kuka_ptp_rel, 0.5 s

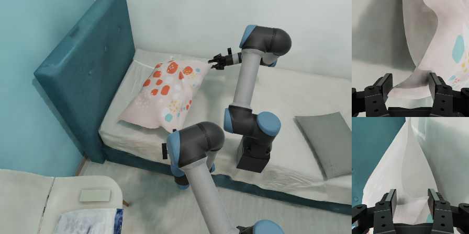R joints -273 -37 88 -104 -22 -39, 334 -878 558, 93 18 -30, -30 -6 -95, 39. L joints -232 -23 109 -243 -108 -82, 455 -252 517, 28 -89 -37, 11 -35 93, 46. Camera 275 479 1679, 14 -59 -80, -97 -23 0

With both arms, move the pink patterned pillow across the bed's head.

R: PTP_REL {A1 2.20, A2 2.72, A3 -5.86, A4 3.15, A5 0.56, A6 0.09}
R: GRIP(1.5)
L: PTP_REL {A1 -1.00, A2 0.09, A3 -1.40, A4 1.17, A5 2.49, A6 -1.30}
L: GRIP(9.1)
